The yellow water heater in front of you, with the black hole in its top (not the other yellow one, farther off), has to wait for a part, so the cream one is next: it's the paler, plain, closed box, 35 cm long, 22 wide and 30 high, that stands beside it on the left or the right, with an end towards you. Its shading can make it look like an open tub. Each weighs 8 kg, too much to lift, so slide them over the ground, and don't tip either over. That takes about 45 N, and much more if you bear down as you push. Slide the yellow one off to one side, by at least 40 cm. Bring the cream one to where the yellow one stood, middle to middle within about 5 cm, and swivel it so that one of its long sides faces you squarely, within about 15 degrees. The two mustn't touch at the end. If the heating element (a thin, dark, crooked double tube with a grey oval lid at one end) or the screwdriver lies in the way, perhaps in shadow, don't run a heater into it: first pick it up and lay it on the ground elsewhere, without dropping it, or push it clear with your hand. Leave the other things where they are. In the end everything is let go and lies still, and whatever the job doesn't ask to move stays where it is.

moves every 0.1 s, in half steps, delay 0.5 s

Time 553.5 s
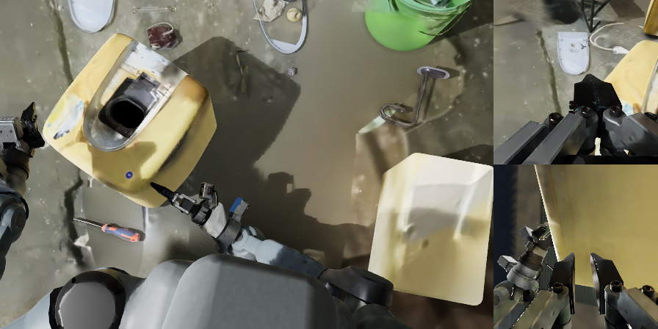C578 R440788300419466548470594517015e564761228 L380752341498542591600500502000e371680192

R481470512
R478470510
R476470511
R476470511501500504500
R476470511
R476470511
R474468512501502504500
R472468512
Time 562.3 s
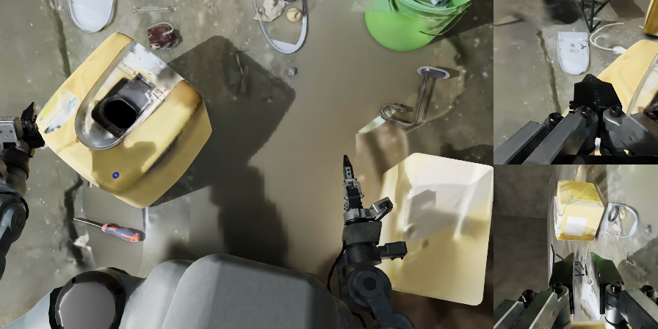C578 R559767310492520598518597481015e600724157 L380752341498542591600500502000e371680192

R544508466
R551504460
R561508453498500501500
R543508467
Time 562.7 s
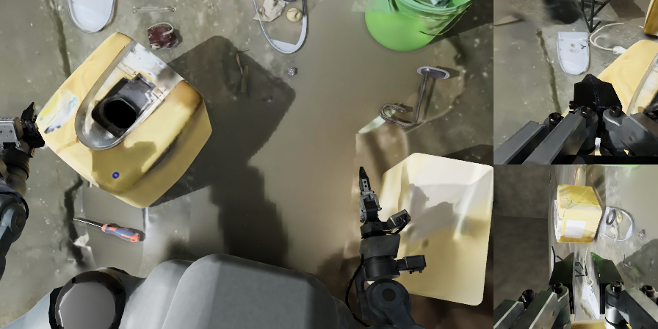C578 R568766303491520598516597482015e605713153 L380752341498542591600500502000e371680192

R544508466498502501496
R553504460
R563508453
R545508468498500501500
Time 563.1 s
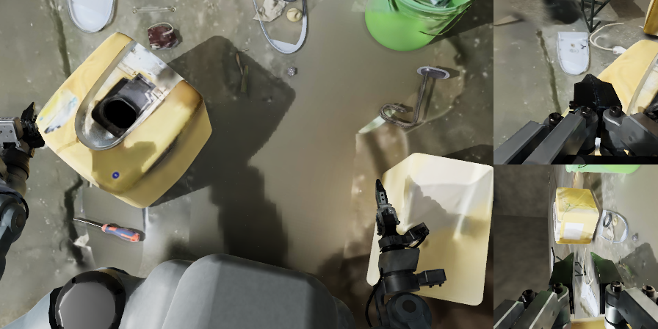C578 R577767295490520597516597482015e607702150 L380752341498542591600500502000e371680192

R547506468
R555502459
R565508452498502501500
R547508468
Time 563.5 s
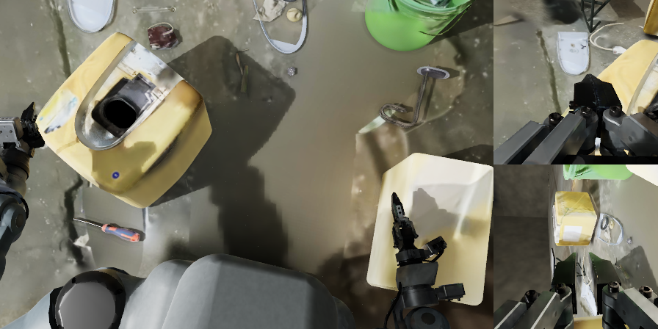C578 R586767288490520597515597482012e607694147 L380752341498542591600500502000e371680192

R547506468
R555502459501500502500
R567506450
R549506467
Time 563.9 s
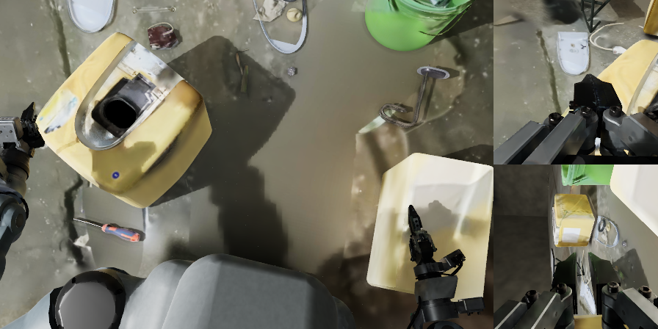C578 R595768281489520597514597481012e606688144 L380752341498542591600500502000e371680192

R547504468498502501500
R553500460
R567506450
R548506465
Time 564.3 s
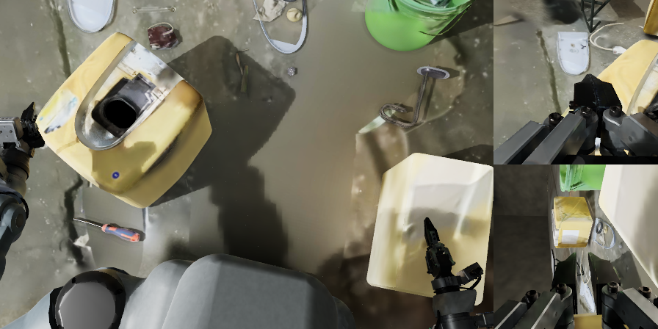C578 R604769274488520597513597481012e604684143 L380752341498542591600500502000e371680192

R546506466498500501500
R553502460
R565506452
R545504468498502501500
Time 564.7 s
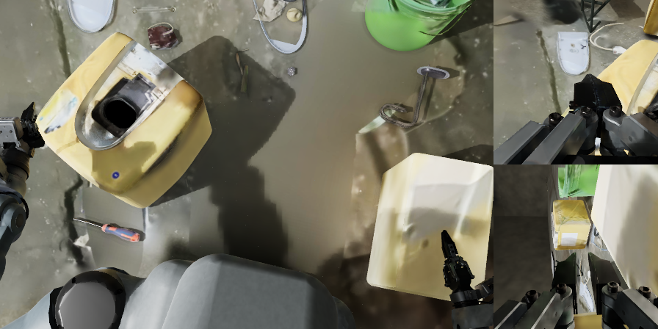C578 R614769266488521597512597481012e604682142 L380752341498542591600500502000e371680192

R545504468
R553500460
R565506452498500501500
R545506468e525490522
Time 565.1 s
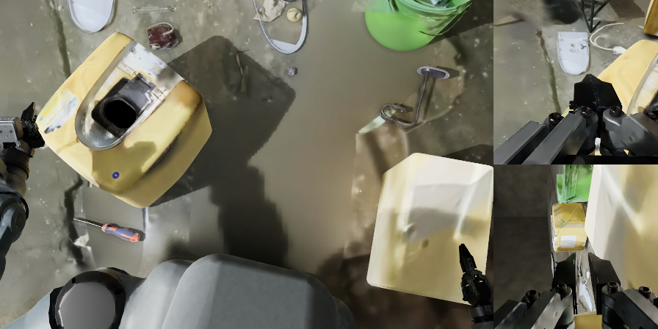C578 R623769259487521597511597481012e604680142 L380752341498542591600500502000e371680192

R545504468500500500495e530488525
R548506457499498502495
R564510448
R544506466
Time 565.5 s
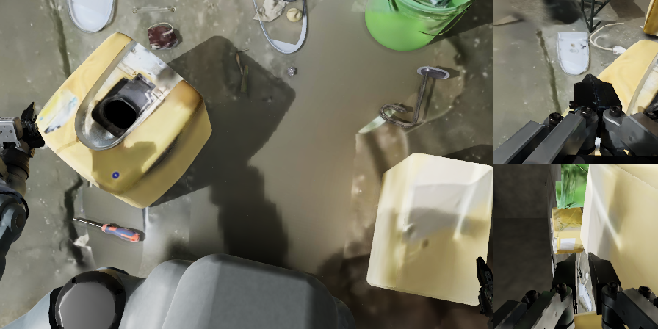C578 R633770251487521597510598480012e605680143 L380752341498542591600500502000e371680192

R539516468
R540528459501500502500e528522532
R547534453e528530533
R519552465497500503500
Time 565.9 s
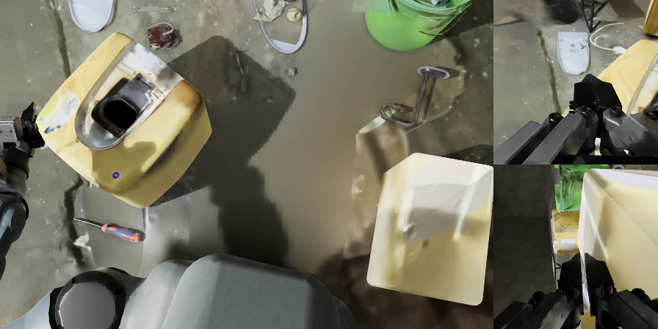C578 R642770244486521597509598480004e610679147 L380752341498542591600500502000e371680192

R492566479
R479568492
R488544495
R488542495501500502496
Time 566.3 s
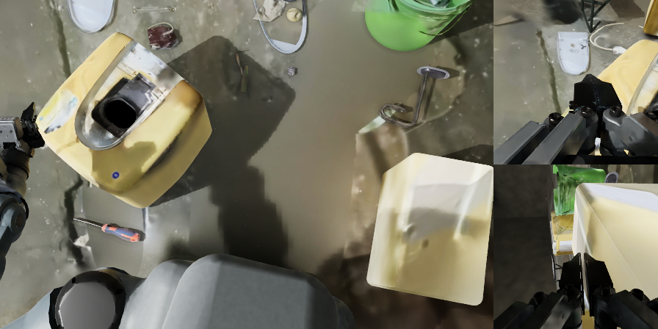C578 R650774237485521597508598480004e613683151 L380752341498542591600500502000e371680192

R484548496
R482550495
R487538498
R493526498
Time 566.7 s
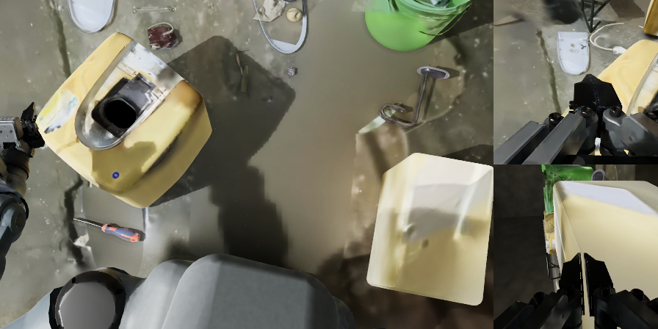C578 R648786233485522596507597479004e613692153 L380752341498542591600500502000e371680192

R489516497501498504500
R483508499
R485504500501498502500
R487502499
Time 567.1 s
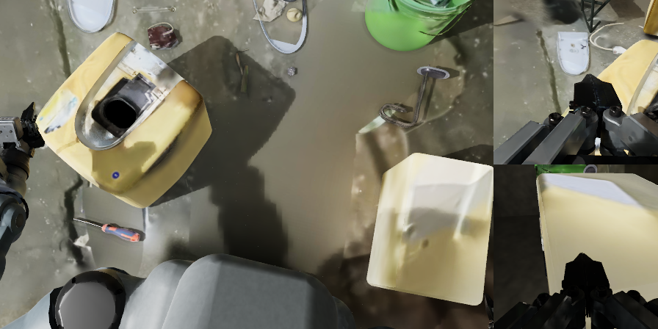C578 R645794232484522596506597478000e611700153 L380752341498542591600500502000e371680192

R485504498499498502500
R479506498499496504500
R474506497499494504500
R470508496500494506500e508496506
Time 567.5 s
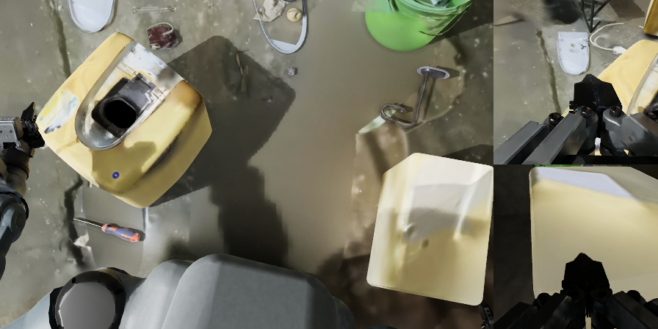C578 R642798231482522596505598479000e610704153 L380752341498542591600500502000e371680192

R470508496499494504500e506496507
R470508496497494505500
R470508496497494505500
R470508496500496506500
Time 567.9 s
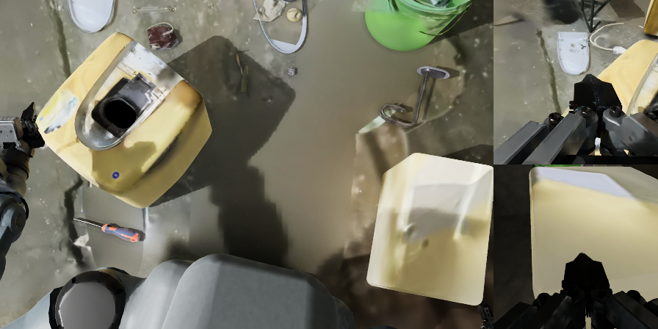C578 R642798231483522596505598479000e610704153 L380752341498542591600500502000e371680192

R470508496500496506500
R470508496499496504500
R470508496499494504500
R470508496498494507500
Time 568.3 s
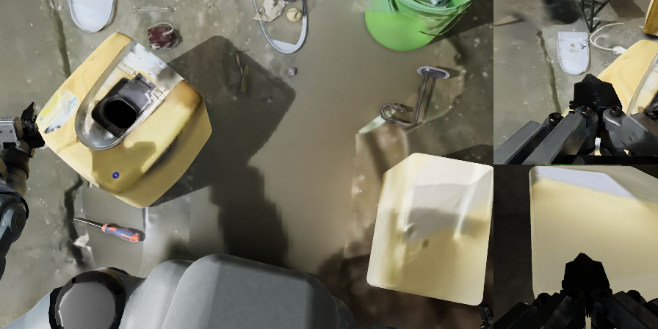C578 R642798231482522596505598479000e611703154 L380752341498542591600500502000e371680192

R470508496498494507500
R472508496499494504500
R472508496499494504500
R472508496499496504500
R472508496499496504500
